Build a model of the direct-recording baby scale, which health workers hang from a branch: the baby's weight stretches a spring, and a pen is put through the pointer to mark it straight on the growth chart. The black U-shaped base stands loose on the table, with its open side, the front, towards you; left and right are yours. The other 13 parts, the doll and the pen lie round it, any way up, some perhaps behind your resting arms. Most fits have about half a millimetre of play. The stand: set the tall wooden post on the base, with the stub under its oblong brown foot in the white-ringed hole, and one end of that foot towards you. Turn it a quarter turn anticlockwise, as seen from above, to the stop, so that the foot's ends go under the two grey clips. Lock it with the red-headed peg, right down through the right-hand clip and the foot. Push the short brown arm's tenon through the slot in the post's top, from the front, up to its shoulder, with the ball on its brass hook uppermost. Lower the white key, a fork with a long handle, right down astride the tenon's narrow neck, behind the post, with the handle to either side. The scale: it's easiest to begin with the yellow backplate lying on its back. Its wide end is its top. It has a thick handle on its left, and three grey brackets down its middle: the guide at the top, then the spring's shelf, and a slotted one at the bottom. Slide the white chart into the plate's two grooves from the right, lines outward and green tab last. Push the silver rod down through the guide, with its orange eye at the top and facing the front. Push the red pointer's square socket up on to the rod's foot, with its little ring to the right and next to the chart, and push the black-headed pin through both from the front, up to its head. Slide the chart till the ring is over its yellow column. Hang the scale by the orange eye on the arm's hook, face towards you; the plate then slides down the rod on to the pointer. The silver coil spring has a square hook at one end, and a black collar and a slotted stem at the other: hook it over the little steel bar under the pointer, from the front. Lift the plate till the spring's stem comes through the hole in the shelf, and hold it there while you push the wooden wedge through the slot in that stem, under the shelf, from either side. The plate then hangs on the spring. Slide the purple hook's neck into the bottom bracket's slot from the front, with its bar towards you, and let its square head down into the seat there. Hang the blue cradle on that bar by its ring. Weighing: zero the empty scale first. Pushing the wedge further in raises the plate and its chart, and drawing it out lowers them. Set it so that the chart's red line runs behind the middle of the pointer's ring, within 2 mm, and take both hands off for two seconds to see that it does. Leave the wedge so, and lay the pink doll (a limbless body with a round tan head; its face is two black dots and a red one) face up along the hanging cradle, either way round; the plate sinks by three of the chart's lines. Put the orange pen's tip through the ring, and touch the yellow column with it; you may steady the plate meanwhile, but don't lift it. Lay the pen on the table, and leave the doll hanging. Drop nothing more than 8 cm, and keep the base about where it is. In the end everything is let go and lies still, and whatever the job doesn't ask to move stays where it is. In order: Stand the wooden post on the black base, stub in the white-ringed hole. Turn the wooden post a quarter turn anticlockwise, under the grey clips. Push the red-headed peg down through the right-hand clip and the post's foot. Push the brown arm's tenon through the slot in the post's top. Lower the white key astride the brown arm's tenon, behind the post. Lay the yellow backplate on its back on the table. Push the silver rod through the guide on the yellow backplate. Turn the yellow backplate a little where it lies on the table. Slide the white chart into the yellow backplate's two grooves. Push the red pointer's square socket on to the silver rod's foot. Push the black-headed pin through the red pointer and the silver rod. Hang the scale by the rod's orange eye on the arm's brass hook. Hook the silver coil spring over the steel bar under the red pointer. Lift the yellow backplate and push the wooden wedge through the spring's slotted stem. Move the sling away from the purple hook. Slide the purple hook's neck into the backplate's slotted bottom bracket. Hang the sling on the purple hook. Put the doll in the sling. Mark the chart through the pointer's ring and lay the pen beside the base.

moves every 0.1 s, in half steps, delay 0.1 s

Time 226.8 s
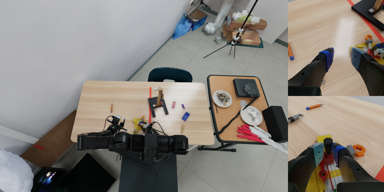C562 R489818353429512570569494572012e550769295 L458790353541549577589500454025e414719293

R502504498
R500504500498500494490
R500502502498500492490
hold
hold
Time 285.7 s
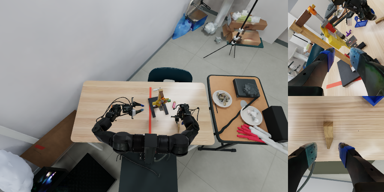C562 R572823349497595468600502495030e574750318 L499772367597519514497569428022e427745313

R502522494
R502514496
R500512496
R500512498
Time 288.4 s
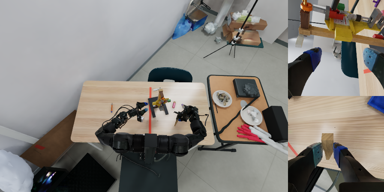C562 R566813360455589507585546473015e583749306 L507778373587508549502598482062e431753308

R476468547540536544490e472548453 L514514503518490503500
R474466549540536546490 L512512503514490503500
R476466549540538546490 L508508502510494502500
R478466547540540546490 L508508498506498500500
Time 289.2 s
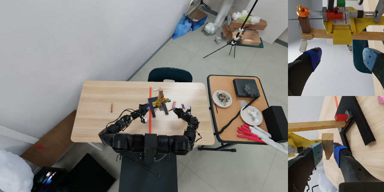C562 R556800378436527572525596487015e565764298 L509779375583502556500600496062e434756308

R491480526521522525490 L504504496
R491482522517518521490 L502504496
R495488516513514517490
R495490514511510514490
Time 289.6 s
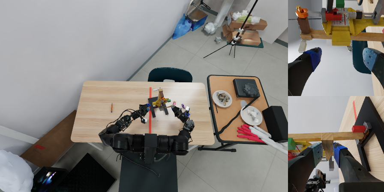C562 R555797382444507582509600497015e558766301 L510780374583502556500600496062e435756307

R496494508508508510490
R496494506506506508490
Re483500513
Re488500511
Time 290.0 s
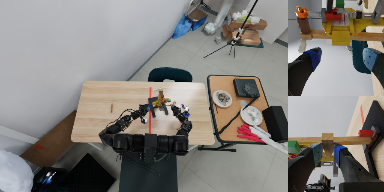C562 R554796383446501584504600501015e555767303 L510780374583502556500600496062e435756307

R502498502
hold
hold
hold
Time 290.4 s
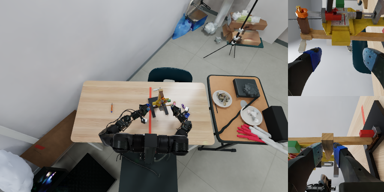C562 R554796383447500585503600502015e554767304 L510780374583502556500600496062e435757308

hold
L512500507500500500488
L523498513500502500488
L525496515500502500493
L511496514
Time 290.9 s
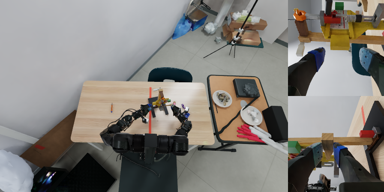C562 R554796383447500585503600502015e554767304 L513780376583502555501600495051e437758309

L508498510
L511500512
L515496511
L513498511
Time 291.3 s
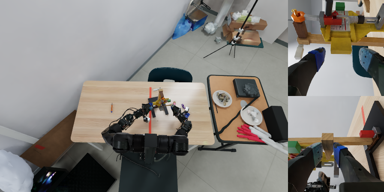C562 R554796383447500585503600502015e554767304 L516780377584502555501600495051e439758310

L511498512
L511498512
L506498508
L502498506
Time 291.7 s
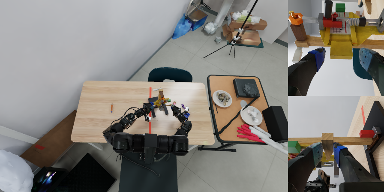C562 R554796383447500585503600502015e554767304 L518780378584502555501600495051e440759311

L498498504
L498498504
L500498504
L500498504
L500498504
hold
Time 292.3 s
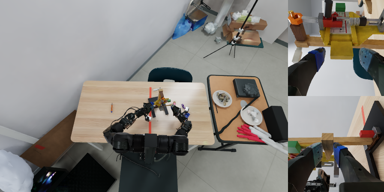C562 R554796383447500585503600502015e554767304 L517780379583502555501600495051e441759312

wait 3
L504500504500500498495
L508502508500500500495
L510502508
L506500504500502500460
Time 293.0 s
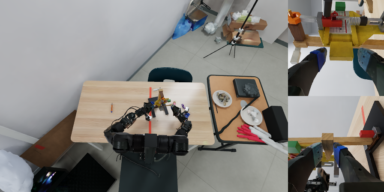C562 R554796383447500585503600502015e554767304 L519780380583502555501600495046e442759313

L502502500500502500460
L500502500500500500467
L500502500500500500467
L500502498500500500467
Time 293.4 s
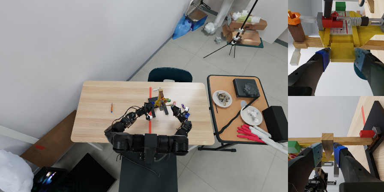C562 R554796383447500585503600502015e554767304 L519780380583502555501600496034e442759313

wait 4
L498500500502500502490
L498498502504500504490
hold
hold
L500498500
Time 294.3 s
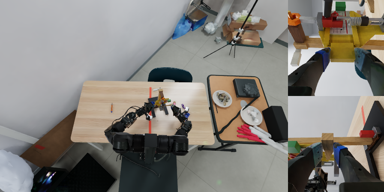C562 R554796383447500585503600502015e554767304 L519780380583502555500600497034e442759313

hold
L500496500
L500496500
L500494500
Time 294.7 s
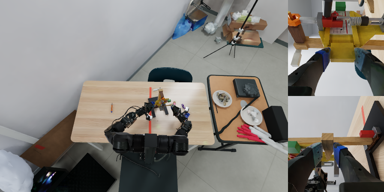C562 R554796383447500585503600502015e554767304 L519780380583502555499600497034e442759313

L500492500
L500492500
L500492502
L500490502
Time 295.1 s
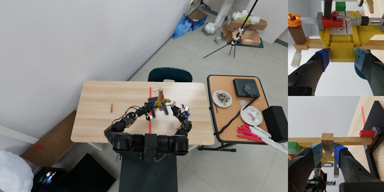C562 R554796383447500585503600502015e554767304 L519780380584503555498600496034e442759313

L500488502
L498486502
L498486504
L500486504
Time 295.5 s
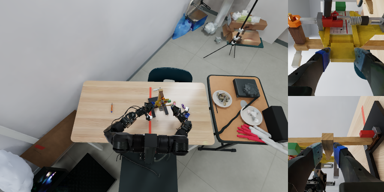C562 R554796383447500585503600502015e554767304 L519779380584504554498600496034e441759313

L500488504
L500488504
L500488504
L500488504
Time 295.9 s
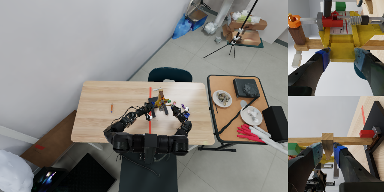C562 R554796383447500585503600502015e554767304 L519779379584504554497600496034e441759313

L500490502
L500494502
L500496502
L500496502
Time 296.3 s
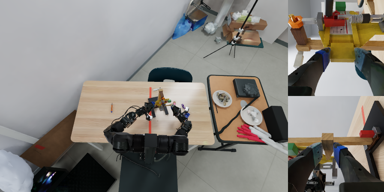C562 R554796383447500585503600502015e554767304 L519778380584503554498600497034e441759313

hold
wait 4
L500506500500500498490
L500512500498500496490
L502520500
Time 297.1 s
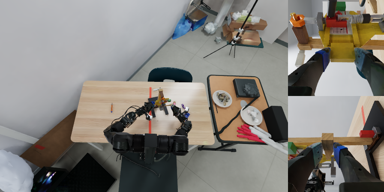C562 R554796383447500585503600502015e554767304 L519779381583502556500600497034e442759313

L504522496496502496490
L504518494
L502514494
L502510494
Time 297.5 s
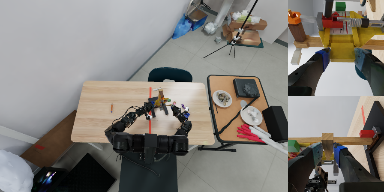C562 R554796383447500585503600502015e554767304 L519780381583500555502600497034e443759313

L504510494
L502508496
L502504496
L500502496
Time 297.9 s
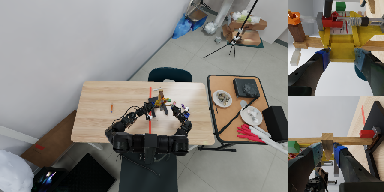C562 R554796383447500585503600502015e554767304 L519780380584500555502600496034e443760313

L500500498
L500498498
L500496500
L498496500
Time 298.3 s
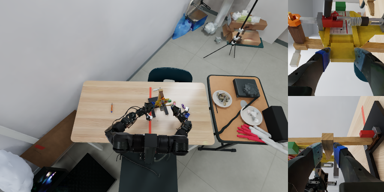C562 R554796383447500585503600502015e554767304 L520780380584501554502600496034e443760313

L498496500
L498494500
L498492502
L498490502
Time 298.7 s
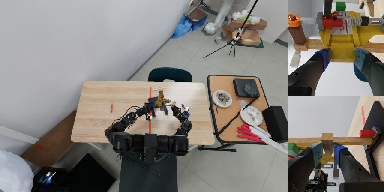C562 R554796383447500585503600502015e554767304 L520780379584502554501600495034e443759313

L498490502
L498488502
L498490504
L498492504
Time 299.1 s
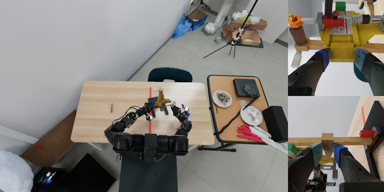C562 R554796383447500585503600502015e554767304 L520779379584502554501600495034e442759313

L498494504
L498492504
L498494504
L498494502
L498496502
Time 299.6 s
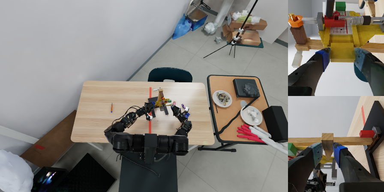C562 R554796383447500585503600502015e554767304 L520779379584501554501600495034e442759313

hold
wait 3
L500490500
L500484500
L500480500
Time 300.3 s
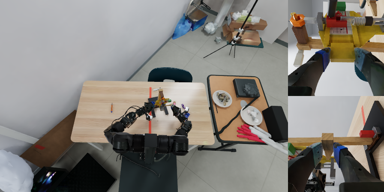C562 R554796383447500585503600502015e554767304 L520777379584501554502600495034e442759313

L502480502
L502478502
L502478500
L500486500
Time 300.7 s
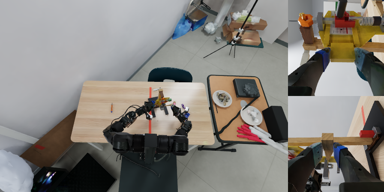C562 R554796383447500585503600502015e554767304 L520774379584501554502600495034e440758313

L500494502
hold
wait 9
R498496496498500498490
R498492492496502496490
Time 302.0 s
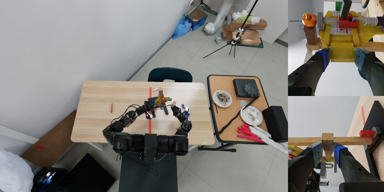C562 R554795383447501585503600502015e553767303 L519773380584501554502600495034e440758313

R495490488496502494490
R493490486496502494490e465508486
R498494492e474504495
R504494498
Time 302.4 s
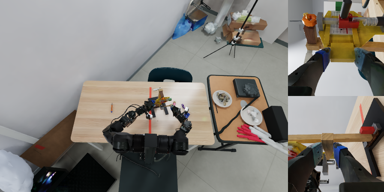C562 R552794382448504585506600499015e549768300 L519773380584501554502600495034e440758313

R504500498
hold
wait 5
R496504500
R492506498
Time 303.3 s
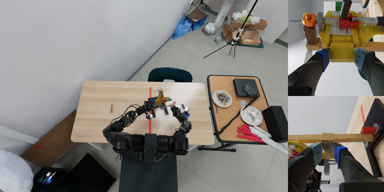C562 R553794381448505585507600499015e548768300 L519773380584501554502600495034e440758313

R490506498
R488508499
R492504500
R496502500
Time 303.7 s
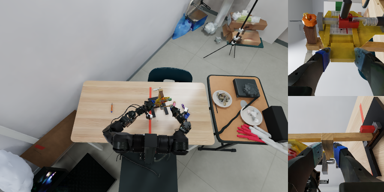C562 R552795381448505585507600499015e547768300 L519773380584501554502600495034e440758313

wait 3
R494502500
R492502500
R492500500
R492500500
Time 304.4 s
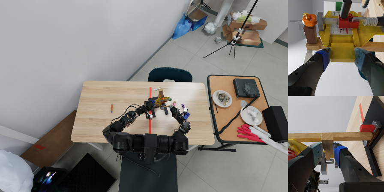C562 R551795381449505586506600498015e547768299 L519773380584501554502600495034e440758313

R492498500
R494498500
R496498500
R496498500
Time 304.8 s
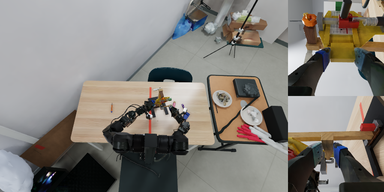C562 R550795381449505586506600498015e546768299 L519773380584501554502600495034e440758313

R490498498
R486498497
R484498497
R484498497
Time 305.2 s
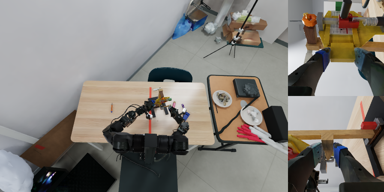C562 R548795380449504586506600499015e544769298 L519773380584501554502600495034e440758313

R482498497
R482498497
R484498497
R484498497
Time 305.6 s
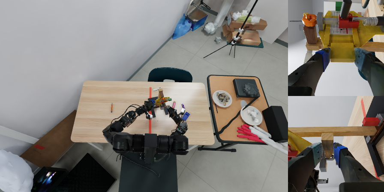C562 R545795380449504586506600499015e542769297 L519773380584501554501600495034e440758313

R490500498
R494500500
hold
hold
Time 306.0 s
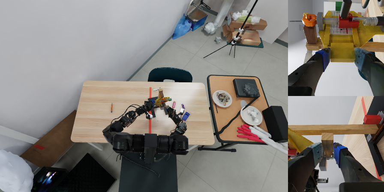C562 R544795379449504586506600499015e541769297 L519773380584501554502600496034e440758313

R498502500 L500504500
R498508500 L500510500
R498512500 L500512500
R498512500 L502514498
R498508500 L502512498
R500506498 L502508498
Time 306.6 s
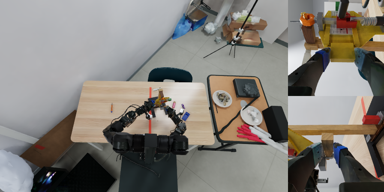C562 R544796380449504586506600499015e542769297 L519774380584501554501600496034e440758313

R500504498 L502506496
R500504498 L502504496
R498504498 L502504498
R498504498 L500506498
R498504498 L502504498
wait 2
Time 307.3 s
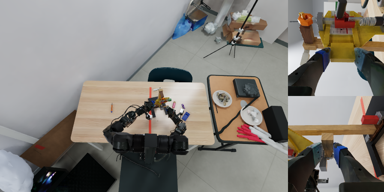C562 R544797380449504586506600499015e542769297 L519775380584501554501600496034e441758313

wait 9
R502500500
hold
hold
hold
hold
hold
R504500502
R506500502
R506498502
R502498500
